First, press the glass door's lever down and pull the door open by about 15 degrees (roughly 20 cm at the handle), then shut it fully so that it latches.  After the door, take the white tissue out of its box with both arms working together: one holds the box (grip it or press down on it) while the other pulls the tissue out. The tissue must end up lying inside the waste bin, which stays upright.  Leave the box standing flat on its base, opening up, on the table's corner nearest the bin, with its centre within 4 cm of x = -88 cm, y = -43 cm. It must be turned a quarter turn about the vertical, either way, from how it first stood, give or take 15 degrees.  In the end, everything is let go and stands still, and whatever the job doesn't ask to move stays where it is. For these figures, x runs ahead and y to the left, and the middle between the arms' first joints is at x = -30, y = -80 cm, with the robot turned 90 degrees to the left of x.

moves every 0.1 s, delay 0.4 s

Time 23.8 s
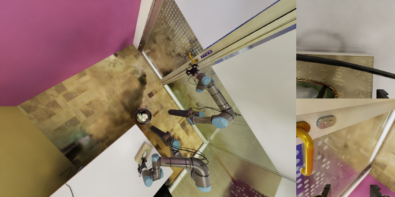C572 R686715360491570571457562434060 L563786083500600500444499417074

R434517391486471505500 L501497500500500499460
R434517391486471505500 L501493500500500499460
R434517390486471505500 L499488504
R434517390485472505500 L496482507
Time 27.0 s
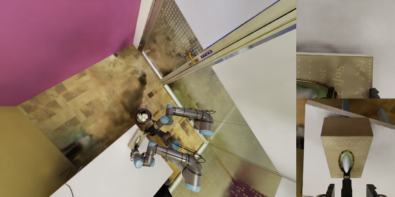C572 R567753164458565437583500444050 L541782128500600500444500417053

R494504493
R497502497
R499501498
hold
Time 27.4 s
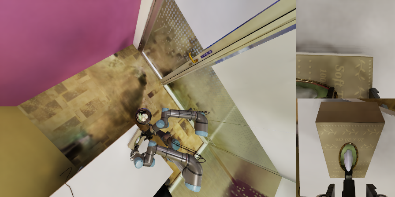C572 R560757157458565437583500445050 L541782128500600500444500417053

hold
hold
hold
R497506496
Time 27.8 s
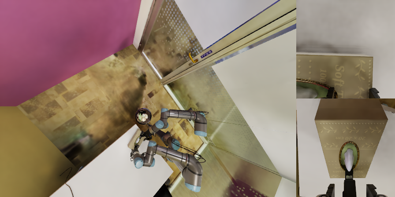C572 R560758155458565437583500444050 L541782128500600500444500417053

R494513492
R489526483500499500500
R484538476
R482543473
R482544472
R484539476500499500494
R487534480500499500494
R490526485500499500492
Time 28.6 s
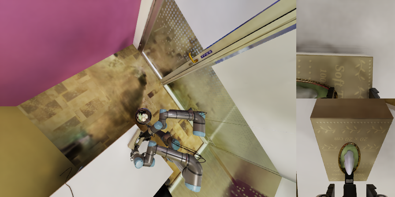C572 R557764151458565436583500445050 L541782128500600500444500417053

R493520489
R496513493500500500460
R498508496500500500460
R499505498500500500460
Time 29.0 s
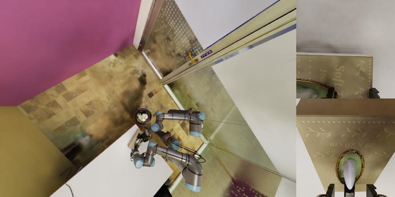C572 R553773145458565436584500446047 L541782128500600500444500417053

R499503499500500500460
R499502500500500500466
R500501500500500500480
R500499501500500500489
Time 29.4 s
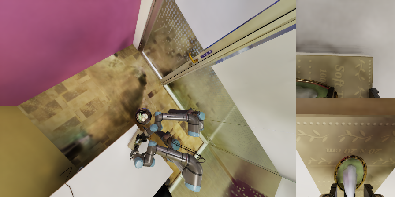C572 R552776144458565436584500446035 L541782128500600500444500417053

R501496502500500500492
R503490504500500500492
R504483506500500500492
R508474512
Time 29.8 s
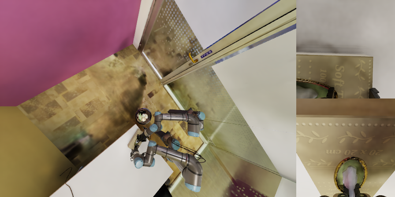C572 R552777144458565436584500446009 L541782128500600500444500417053

R512467517
R518461526
R523456534
R523459533
R521464531
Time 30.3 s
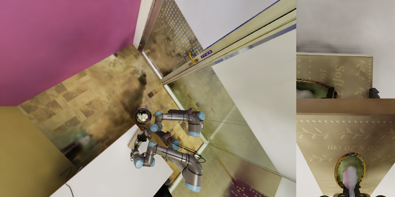C572 R553773145458565436584500446009 L541782128500600500444500417053

R515474522
R510483514
R506490508
R503494505
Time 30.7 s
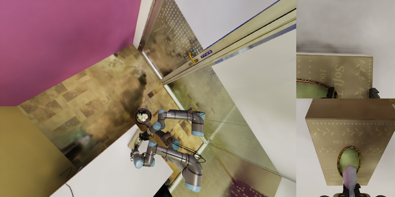C572 R558764153458565436584500446009 L541782128500600500444500417053

R502496503
R501497502
hold
hold
